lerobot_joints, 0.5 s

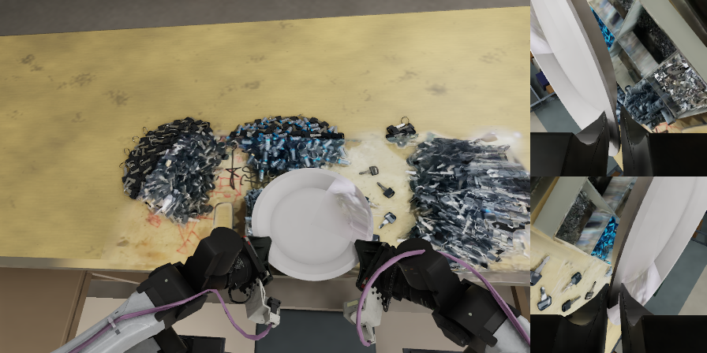R joints 44 52 31 -17 -12 -99, 219 -97 157, 41 69 -60, 32 51 80, 9. L joints -45 56 36 -24 10 100, 221 97 159, 39 -63 -67, -35 57 -74, 8. Camera 0 0 904, 45 13 -88, 6 -99 -12
{"right_j1.pos": 44.0, "right_j2.pos": 51.8, "right_j3.pos": 30.6, "right_j4.pos": -17.0, "right_j5.pos": -11.9, "right_j6.pos": -98.8, "right_grip.pos": 10, "left_j1.pos": -44.6, "left_j2.pos": 55.6, "left_j3.pos": 36.2, "left_j4.pos": -23.6, "left_j5.pos": 10.0, "left_j6.pos": 99.6, "left_grip.pos": 10}

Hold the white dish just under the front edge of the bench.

{"right_j1.pos": 44.0, "right_j2.pos": 50.9, "right_j3.pos": 31.0, "right_j4.pos": -18.1, "right_j5.pos": -11.5, "right_j6.pos": -98.5, "right_grip.pos": 42, "left_j1.pos": -44.8, "left_j2.pos": 55.4, "left_j3.pos": 36.2, "left_j4.pos": -24.1, "left_j5.pos": 9.4, "left_j6.pos": 98.8, "left_grip.pos": 0}
